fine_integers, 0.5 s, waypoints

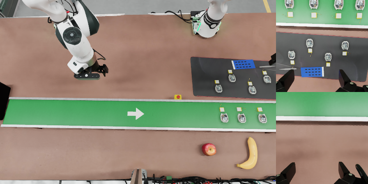R 453 -226 202, 0 0 -100, 1 -100 0, 89. L 461 699 334, 0 0 -100, 2 -100 0, 90. Camera 859 22 1055, -33 -1 -94, 0 100 -2
45296,-22597,20242,-31414,-200,30,8895,46057,69884,33442,-31414,-249,72,8960

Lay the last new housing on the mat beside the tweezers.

45262,-22637,20304,-31390,-375,35,8960,46299,69995,33303,-31447,-182,52,8960
